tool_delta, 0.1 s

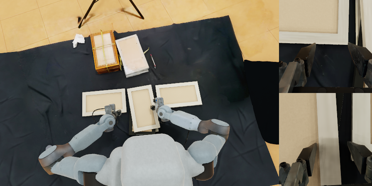R 104 1447 353, -17 91 38, 98 10 18, 51. L -202 1356 287, 5 91 42, 99 -11 12, 51. Camera 1495, -2 95 31, 100 2 0

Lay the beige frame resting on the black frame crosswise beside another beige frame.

R498498500500500500458 L500500500500500500501
